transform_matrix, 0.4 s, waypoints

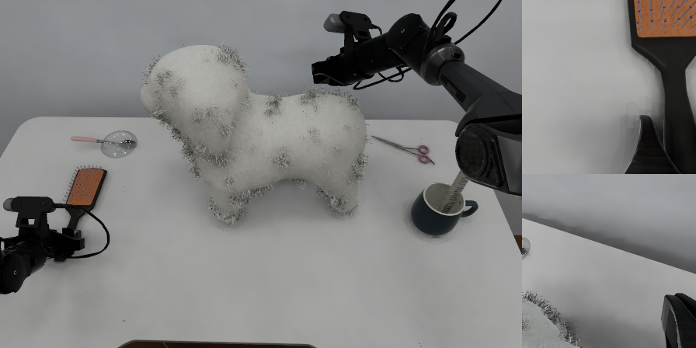R 629 -96 227, 51 56 -65, 44 -82 -36, 0. L 371 433 18, 65 1 -76, 0 -100 -2, 45. Camera -2 4 708, 62 2 -79, 2 -100 -1
right matrix: 0.736 0.444 0.511 0.629 0.103 -0.820 0.563 -0.096 0.669 -0.362 -0.649 0.227; gripper: 0.000
left matrix: 0.762 -0.001 0.647 0.371 -0.011 -1.000 0.011 0.433 0.647 -0.016 -0.762 0.018; gripper: 0.045

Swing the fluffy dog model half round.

right matrix: 0.734 0.458 0.501 0.627 0.104 -0.805 0.584 -0.088 0.671 -0.376 -0.639 0.230
left matrix: 0.759 -0.001 0.651 0.369 -0.004 -1.000 0.004 0.432 0.651 -0.006 -0.759 0.017
